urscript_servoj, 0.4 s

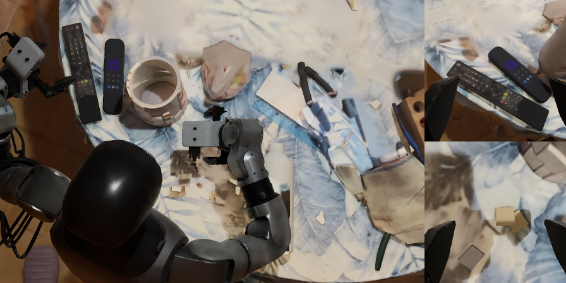R joints -48 -30 35 -8 -24 21 86, 243 -28 31, -7 45 -89, 91 40 13, 82. L joints -5 49 53 -43 1 84 -83, 223 281 164, 74 -30 -60, -37 -93 1, 82. Camera 31 -146 1291, 16 8 -98, 44 -90 0
servoj([-0.8301, -0.5155, 0.6083, -0.1470, -0.4248, 0.3663, 1.4935]) # right
rq_move(0) # right
servoj([-0.0838, 0.8581, 0.9241, -0.7436, 0.0184, 1.4701, -1.4400]) # left
rq_move(0) # left

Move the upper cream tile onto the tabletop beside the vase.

servoj([-0.8392, -0.5114, 0.6074, -0.1536, -0.4287, 0.3708, 1.4926]) # right
